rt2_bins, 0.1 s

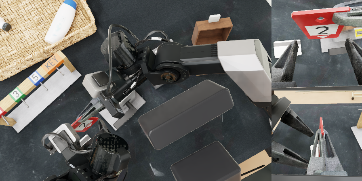R 313 150 226, -16 96 -21, 98 12 -16, 4. L 280 159 188, 67 -6 -74, 15 -96 22, 74. Camera 199 76 817, 18 -10 -98, -49 -87 0

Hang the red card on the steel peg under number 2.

0 128 128 128 128 128 128 255 129 127 127 124 127 128 52
